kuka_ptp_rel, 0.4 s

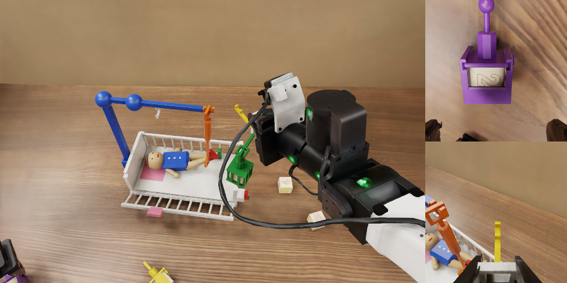R joints 25 75 56 -1 -7 -3, 383 -52 284, 80 50 -35, 53 -85 0, 22. L joints 54 81 52 -62 -1 13, 127 428 88, -1 -2 -100, 66 -75 1, 68. Camera 7 -5 703, 60 6 -80, 5 -100 -4

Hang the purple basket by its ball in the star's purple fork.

R: GRIP(10.3)
L: PTP_REL {A1 0.09, A2 -0.10, A3 -0.14, A4 0.06, A5 0.03, A6 0.10}
L: GRIP(68.6)
